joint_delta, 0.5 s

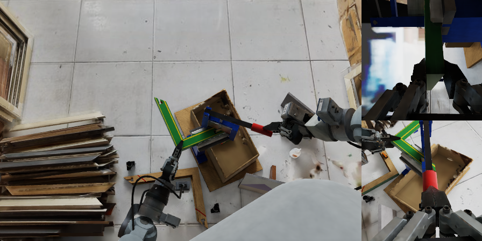R joints 32 -16 -115 112 48 0 -15, 289 -351 253, 52 41 -75, 62 -78 0, 0. L joints 48 -80 42 -42 66 -1 -50, 401 -145 119, 60 -80 0, 0 1 -100, 20. Camera 105 27 1190, 32 -18 -93, -50 -87 0

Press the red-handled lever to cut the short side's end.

R480576444459536566557500 L500500500499500500499480
